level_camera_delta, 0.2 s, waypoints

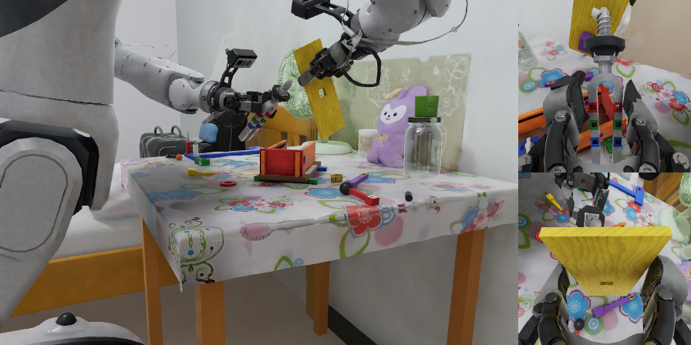R 112 -28 828, -47 41 79, 70 -37 61, 81. L 14 39 913, 76 10 -64, -65 1 -76, 39. Camera 207, 0 20 98, 100 0 0

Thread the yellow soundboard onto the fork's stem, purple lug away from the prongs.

R514486520521522531460 L500500500500500500490
